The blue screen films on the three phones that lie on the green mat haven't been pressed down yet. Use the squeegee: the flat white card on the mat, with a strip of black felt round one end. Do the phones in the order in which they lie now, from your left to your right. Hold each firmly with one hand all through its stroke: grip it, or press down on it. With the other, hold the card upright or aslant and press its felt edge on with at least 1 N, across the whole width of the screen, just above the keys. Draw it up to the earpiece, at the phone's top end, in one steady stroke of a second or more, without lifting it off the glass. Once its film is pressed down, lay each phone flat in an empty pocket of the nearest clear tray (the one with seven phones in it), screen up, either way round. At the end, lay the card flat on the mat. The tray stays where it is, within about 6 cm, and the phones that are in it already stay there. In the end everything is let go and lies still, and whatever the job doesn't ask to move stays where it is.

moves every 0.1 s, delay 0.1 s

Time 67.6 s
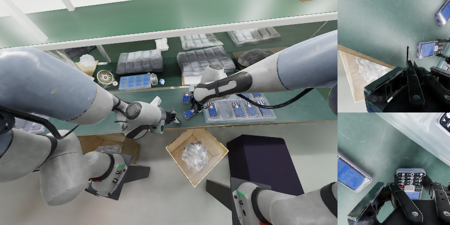C560 R536671348483598488556500417050e589532275 L498653323541587528572450548003e422512273

L502500501
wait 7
R500488499
R500477499
R502463498500502499490
R506450497500505498490
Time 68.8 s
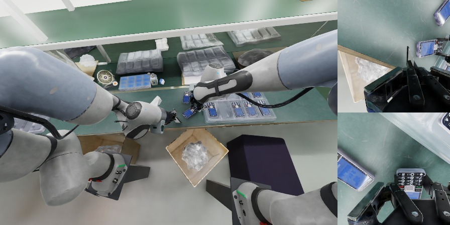C560 R535671349482598488556500417050e589532276 L499652323542586528572450548003e422512273

R517444494501515496490
R525444490501525494490
R538459484501539491490
R548476477501549489490
R555489473501556489490
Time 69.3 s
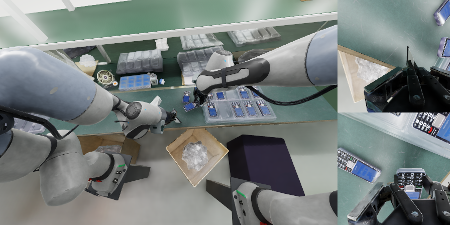C560 R539654350482598491532497405050e589523266 L499652323542586528572450548003e422512273

R556495474503559491490
R555496475504560493490
R553493476505560494490
R552491477506560495490
R551489478507560496490
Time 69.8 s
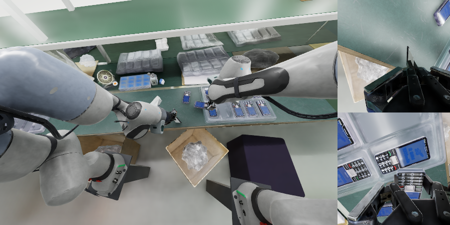C560 R558654344489599500460496408050e588517255 L499652323542587528572450548003e422512273

R550489478508560498490
R551489477509560499490
R547489478509555500490
R544489479509550500490
R536491481509541500490
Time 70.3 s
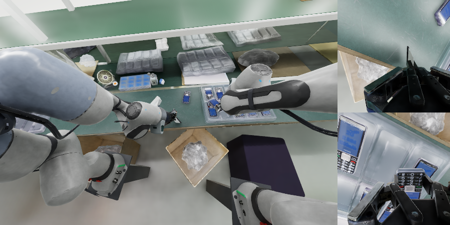C560 R574654339495599510411500455050e589513247 L499653323542587528572450548003e422512274

R529492484508534501490
R521495486507525501490
R516496488506519500490
R510498491505512499490
R506499492505507499490
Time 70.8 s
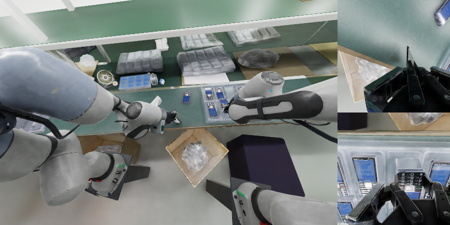C560 R585656335499599517400500498050e590511243 L499653323542587528572450548003e423512274

R503502494504503499490
R502505495504502499490
R502509496504501499490
R501513497503501500490
R500516497503501500490
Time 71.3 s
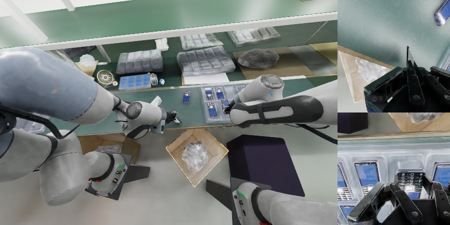C560 R586657334501598518400500501050e590512244 L499653324542587528572450548003e423512274

R500517497
R500516498503501499490
R499514498
R498508499
R497503500
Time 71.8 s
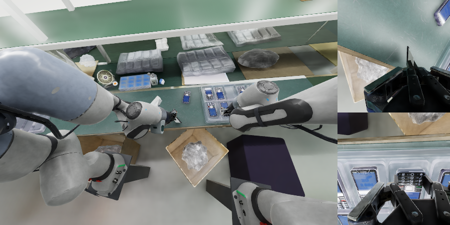C560 R586663333501598518400501502050e591514249 L499653324542587528572450548003e423512274

R497499501503500500490
R498497501503500500490
R498497502503500500490
R498497502503500500490
R498497500
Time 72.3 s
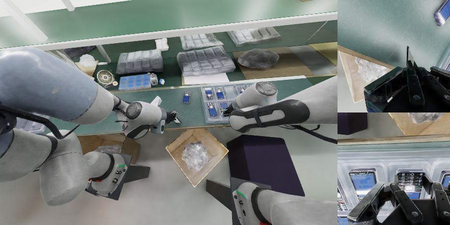C560 R586665333501598518400501502050e591514251 L499653324542587528572450548003e423512274

R499498498
R499499497
R500499496
R501499497
R501499497
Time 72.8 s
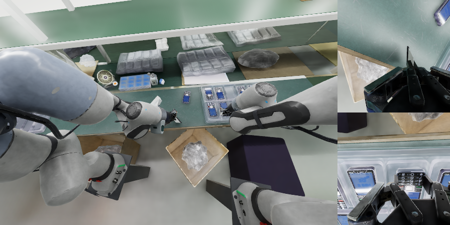C560 R585665333501598520400501502050e591514251 L499653324542587528572450548003e423512274

R501498499
R500498499
R500498500
R500498500
R500498500
R500498500
R500498500
R500498500
R500498499
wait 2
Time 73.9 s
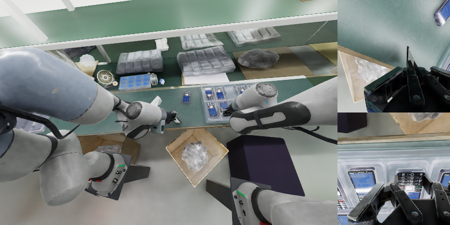C560 R586664333501598521400501502050e591514250 L499653324542587528572450548003e423512274

hold
hold
hold
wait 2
R500500500500500500514
R500500500500500500506
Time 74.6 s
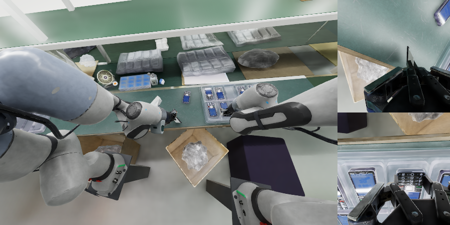C560 R586664333501598521400501502050e591514250 L499653324542587528572450548003e423512274

R500500500500500500506
hold
hold
hold
hold
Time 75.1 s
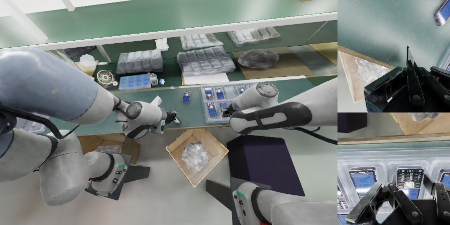C560 R586664333501598521400501502056e591514249 L499653324542587528572450548003e423512274

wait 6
R500491501
R500482500
R499468501500499500500
R498456502499497500500
R484460513498478496500
R471468525496458493500
R458483538495443491500
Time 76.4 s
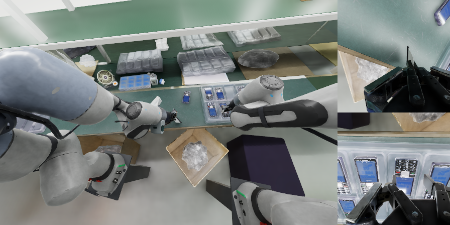C560 R584654334502598520401504491056e590511242 L499653323542587528572450548003e423512274

R450495547493436491500
R444505552492433492500
R442513556491431493500
R442517558490430494500
R442519559490430495500
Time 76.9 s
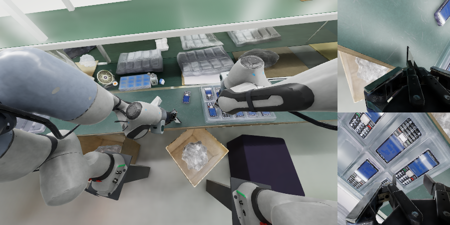C560 R568647347503599515441513420056e587513247 L499653323542587528572450548003e423512274

R443518560491430496500
R443517560491429497500
R444517559491429499500
R444516559491429500500
R444516560491429502500
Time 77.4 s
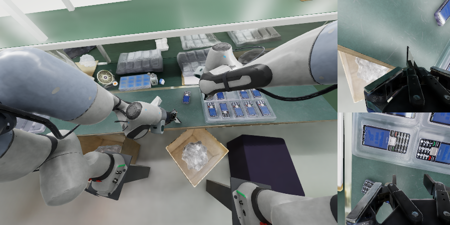C560 R549648364503600505528504404056e585524265 L499653323542587528572450548003e423512274

R444517560491429503500
R445523558491432505500
R447530556491436506500
R461539543493456506500
R474545530494475506500
